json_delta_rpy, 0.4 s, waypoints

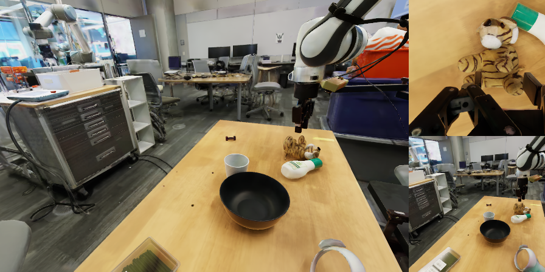R 424 -350 117, -6 6 -100, 37 93 3, 50. Camera 482 349 394, 40 -81 -43, -90 -42 -5

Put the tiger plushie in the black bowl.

{"arm": {"position": {"x": -5.4, "y": 10.1, "z": -34.7}, "rotation": {"roll": 1.8, "pitch": -8.8, "yaw": 30.0}}}
